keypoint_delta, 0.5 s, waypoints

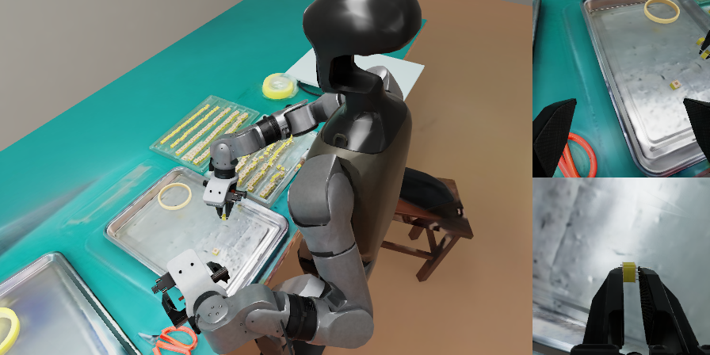R -100 684 492, -7 91 -40, -98 1 20, 10. L -140 582 278, -48 58 66, 79 -5 61, 82. Camera 714, 0 74 67, 100 0 0

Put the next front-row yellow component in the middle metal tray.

R499506496519500497479501504 L500500500
